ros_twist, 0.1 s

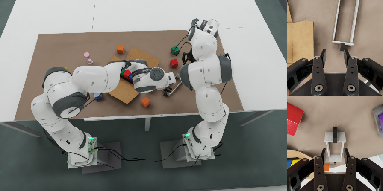R 453 -352 101, -41 40 -82, -69 -72 0, 42. L 291 -169 102, 25 -21 -94, -57 -82 3, 42. Camera -234 -6 1111, 43 -3 -90, -5 -100 1

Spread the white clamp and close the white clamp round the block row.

right_twist: {linear: {x: 0.000, y: 0.000, z: 0.000}, angular: {x: 0.00, y: 0.00, z: 0.00}}
right_gripper: {position: 0.042}
left_twist: {linear: {x: -0.019, y: -0.023, z: 0.001}, angular: {x: -0.06, y: -0.05, z: -0.12}}
left_gripper: {position: 0.042}
